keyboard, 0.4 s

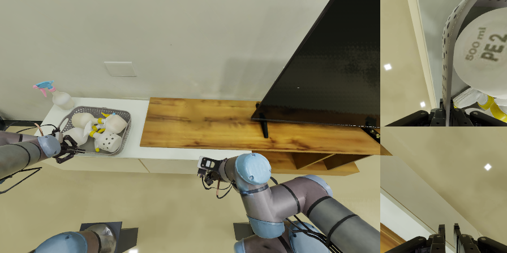R 106 656 177, -21 95 23, -73 1 -69, 14. L -509 698 285, 53 82 21, 12 -33 94, 4. Camera 1177, 2 85 53, 100 -2 0

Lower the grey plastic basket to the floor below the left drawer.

R> x1 L> a59 r20 s69 k1 q2 x4
